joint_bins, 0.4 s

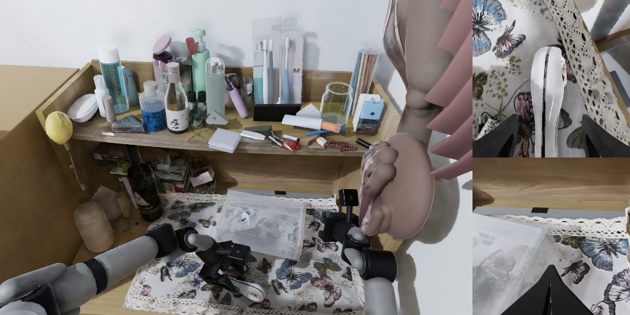R joints 5 12 8 -116 13 48 -18, 586 -207 129, 85 29 -45, 23 -96 -18, 0. L joints -36 37 -55 -85 4 -3 -64, 416 30 51, -22 -63 -74, -94 33 0, 52. Camera 29 19 803, 76 4 -65, 7 -100 2

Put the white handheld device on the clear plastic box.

128 128 128 128 128 128 128 0 132 123 128 135 123 124 130 144
